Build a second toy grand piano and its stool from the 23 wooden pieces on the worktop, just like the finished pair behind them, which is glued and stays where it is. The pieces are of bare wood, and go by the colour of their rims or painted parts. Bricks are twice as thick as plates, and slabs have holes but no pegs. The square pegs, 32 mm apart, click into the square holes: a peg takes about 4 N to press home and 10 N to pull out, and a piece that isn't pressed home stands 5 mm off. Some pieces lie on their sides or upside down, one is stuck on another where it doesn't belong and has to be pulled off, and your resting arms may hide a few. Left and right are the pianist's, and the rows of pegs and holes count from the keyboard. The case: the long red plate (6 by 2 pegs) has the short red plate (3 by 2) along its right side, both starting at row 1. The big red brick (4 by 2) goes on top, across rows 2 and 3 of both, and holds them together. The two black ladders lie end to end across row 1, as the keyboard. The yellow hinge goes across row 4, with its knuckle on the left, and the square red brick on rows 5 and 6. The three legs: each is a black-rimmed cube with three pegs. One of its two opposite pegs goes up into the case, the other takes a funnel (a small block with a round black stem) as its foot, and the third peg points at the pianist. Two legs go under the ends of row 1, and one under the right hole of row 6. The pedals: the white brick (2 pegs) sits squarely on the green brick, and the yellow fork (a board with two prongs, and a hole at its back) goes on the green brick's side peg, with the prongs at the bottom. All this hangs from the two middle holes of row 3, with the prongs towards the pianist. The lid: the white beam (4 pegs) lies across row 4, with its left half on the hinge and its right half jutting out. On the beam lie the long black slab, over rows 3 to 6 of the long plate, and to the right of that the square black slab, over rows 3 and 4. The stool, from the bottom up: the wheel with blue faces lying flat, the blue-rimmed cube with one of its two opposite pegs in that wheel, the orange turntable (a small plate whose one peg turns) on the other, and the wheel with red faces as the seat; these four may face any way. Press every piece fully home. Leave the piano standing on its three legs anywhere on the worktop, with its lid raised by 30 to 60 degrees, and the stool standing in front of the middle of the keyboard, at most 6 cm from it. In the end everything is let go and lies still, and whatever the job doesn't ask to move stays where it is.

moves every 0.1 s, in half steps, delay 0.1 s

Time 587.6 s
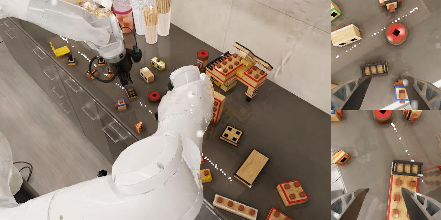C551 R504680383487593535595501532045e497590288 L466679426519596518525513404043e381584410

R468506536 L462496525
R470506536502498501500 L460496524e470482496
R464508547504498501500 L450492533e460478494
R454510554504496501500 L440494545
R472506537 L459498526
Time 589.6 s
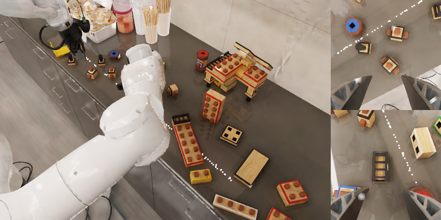C551 R470688425481587545591500540045e485604320 L419674459518597518525513404043e346578406

R485502518 L483496513e521466482
R487504512 L481496512
R488502511501498503500 L486498510
R490502511 L488496509
R492502512 L488498511e512484489
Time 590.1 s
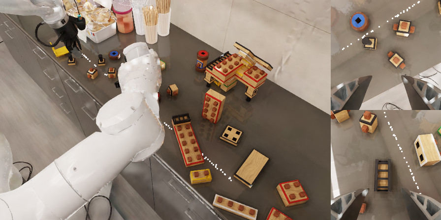C551 R467688428480587545591500541045e483606323 L415673462518597518525513404043e348574404

R489504513 L488498511e517480489
R491502507 L489496507
R495500502 L497498501
hold
hold
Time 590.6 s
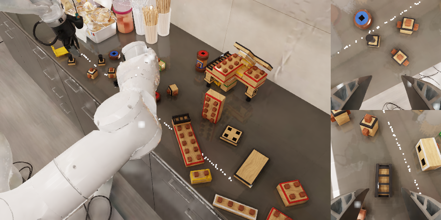C551 R466688430479587545591500542045e481607325 L413673464519597518526513404043e350572403

hold
R495520507
R492534512
R492538512
R499528510
R500522506
R498520506
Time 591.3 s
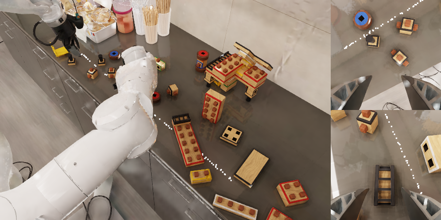C551 R464695433479587545591500541045e479611328 L413673463519597518526513404043e350572403

R496518505
R496516505
R498516506
R499516504
R499514504
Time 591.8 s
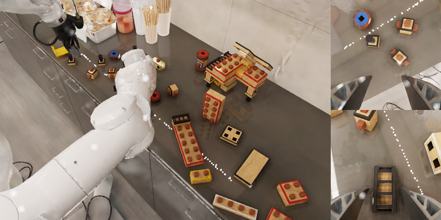C551 R464699434479587545591500541045e477614330 L413673463519597518526513404043e350572403

R499508502500500500460
R500504500500500500460
R500502500500500500470
R500502500500500500471
R500502500500500500471
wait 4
R500478500
R500454500498504499490
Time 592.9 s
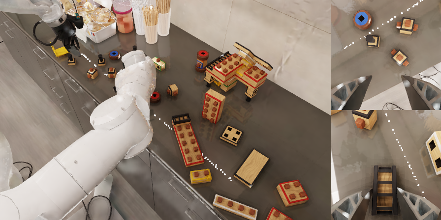C551 R464700434479587545591500541030e477615330 L413673463519597518526513404043e350572403

R505422498492518504490
R508406496487528506490
R527418478487532506490
R545436456485532505490
R553466446485530505490
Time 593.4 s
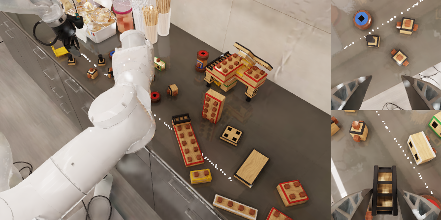C551 R468683429485591539598507520030e479606327 L413673463519597518526513404043e350572403

R544482452490526503490
R537494456490522503490e516468472
R538492458492522504490e511460476
R553492451490524499490
R548496453492522499490
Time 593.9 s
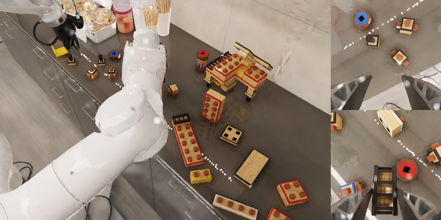C551 R480681417490594532599512495030e485599319 L413673463519597518526513404043e350572403

R541494455491522501490
R545496450491526501490e502462477
R546494455492524499490e498458480
R551494452491522497490
R551494450492526499490
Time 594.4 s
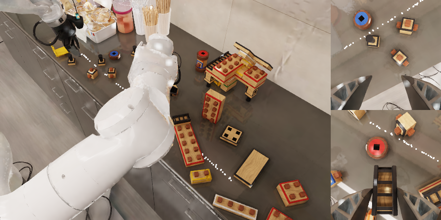C551 R491681405496597525595511472030e487592313 L413673463519597518526513404043e350572403

R546496455494524500490
R544496454492524497490
R547496451492526497490
R545494456494522498490
R544494454494524498490
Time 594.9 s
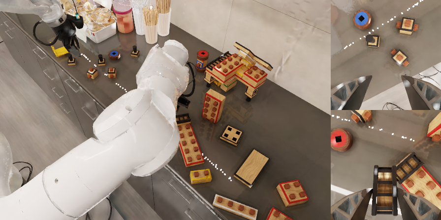C551 R503681392502598519586508450030e488588307 L413673463519597518526513404043e350572403

R547494451492528497490
R546494455494524498490
R544496454495524496490
R548496449495526496490
R538496458496524499490
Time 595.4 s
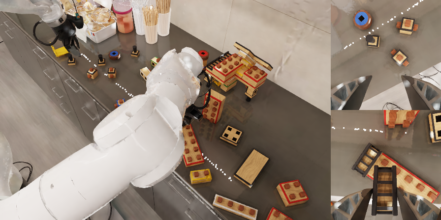C551 R516681379509599511572501431030e491587301 L413673463519597518526513404043e350572403

R532498463498524499490e547576444
R535496461498526499490
R534496463498524499490
R537496462501524498490
R543496456499526496490
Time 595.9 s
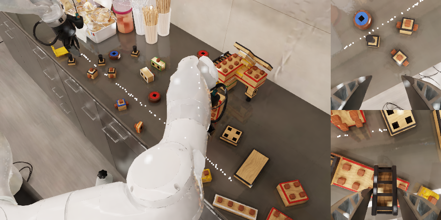C551 R527681367513599504554496416031e500601289 L413673463519597518526513404043e350572403

R541494457498524495490
R540496459498524495490
R546496455498526493490
R544496454498524493490
R546494455498524493490
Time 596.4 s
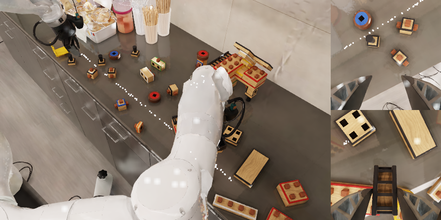C551 R538681355519598498532492406030e502603283 L413673463519597518526513404043e350572403

R549494451498526493490e505518474
R546494455498524493490e507522475
R542498458501524492490
R548494455501526490490
R544496454501524492490
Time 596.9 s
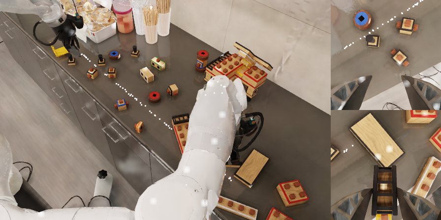C551 R549681343525596491509488401031e502606278 L413673463519597518526513404043e350572403

R544496454499524491490
R550496450500528489490
R546496453501524492490e502514484
R544496452501524492490e502518482
R546496453502526488490
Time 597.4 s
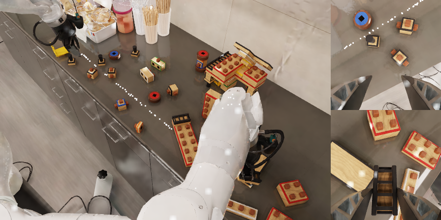C551 R561680331530594484486488402031e503608273 L413673463519597518526513404043e350572403

R543496456501524490490
R543498456501524490490
R550498450502526488490
R544498452502522488490
R544506454502522488490
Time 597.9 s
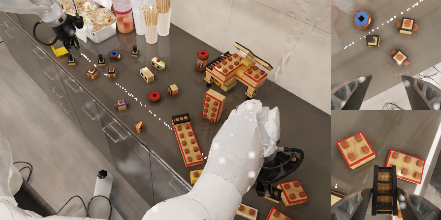C551 R573680319535591478463491407031e503610271 L413673463519597518526513404043e350572403

R541512457502522488490
R535514459501522490490
R524508474503514492490
R513514488502508494490
R508522494501506496490
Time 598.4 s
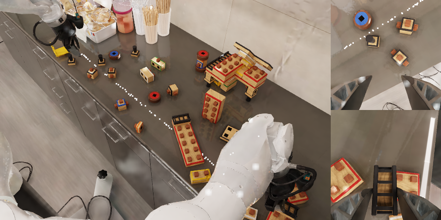C551 R581683310539588473448497415031e503612270 L413673463519597518526513404043e350572403

R506524494501506496490
R505518498501506496490
R503514499
R504512499501504498490
R504510499501504496490
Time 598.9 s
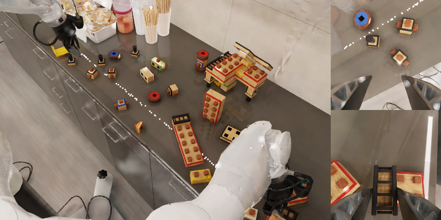C551 R582689309540587471443499418030e503614271 L413673463519597518526513404043e350572403

R504512499501504496490e500516500
R503510499e500516500
R500506500
hold
R502496501
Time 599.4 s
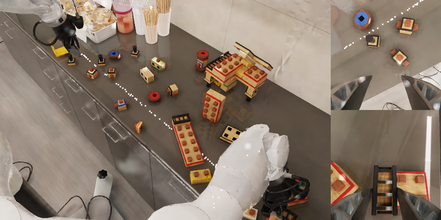C551 R582692308540587471442500419030e503617271 L413673463519597518526513404043e350572403

R502496501
R502496501
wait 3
R502502501501502498490
R502504501501504498490
R499508502
R499508502
R499508502
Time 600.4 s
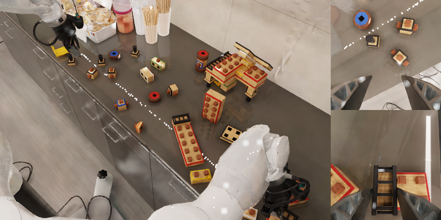C551 R583692308541586470440501420030e503617272 L413673463519597518526513404043e350572403

R499510502
R499510502
R501510503
R499514502
R496520501
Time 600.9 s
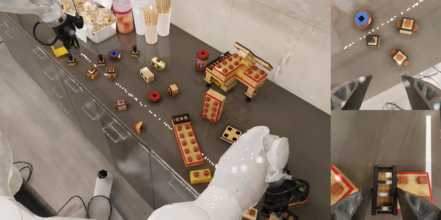C551 R583693308541586470440501420031e503618272 L413673463519597518526513404043e350572403

R494518500501500504490
R494514500
R494518500
R492520499
R492516499
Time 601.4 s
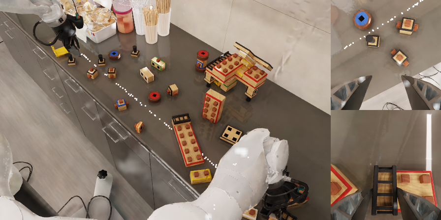C551 R583696308540587471440501420031e503619273 L413673463519597518526513404043e350572403

R494512500
R496508501
R497504501498500499490
R500502500
R501498503
hold
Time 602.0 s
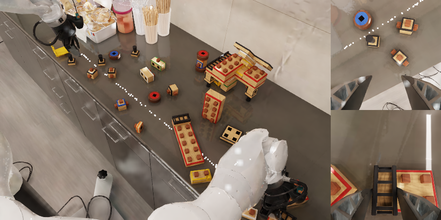C551 R583696308541587470439501420031e503619273 L413673463519597518526513404043e350572403

hold
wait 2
R500500500500498500515
R500500500500500500515
R500502500500500500512
R500502500
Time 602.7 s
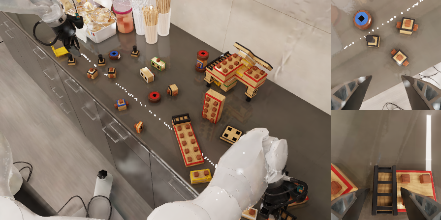C551 R583696308541586470440501420043e503619273 L413673463519597518526513404043e350572403

hold
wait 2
R492478506
R484454509
R485438514
R484438516
